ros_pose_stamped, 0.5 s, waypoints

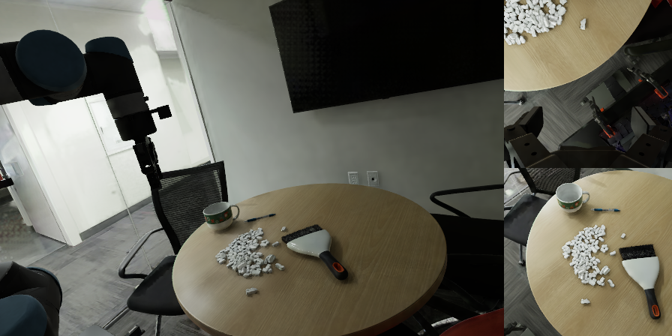R 332 -2 383, 2 -2 -100, -65 -76 0, 85. Camera -30 -534 529, 78 57 -27, 52 -82 -23
pose: {position: {x: 0.3323, y: -0.0024, z: 0.3826}, orientation: {x: 0.937, y: -0.348, z: 0.012, w: 0.007}}
gripper: {position: 0.0849}

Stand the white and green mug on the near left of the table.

pose: {position: {x: 0.4144, y: 0.0477, z: 0.3276}, orientation: {x: 0.937, y: -0.348, z: 0.012, w: 0.007}}
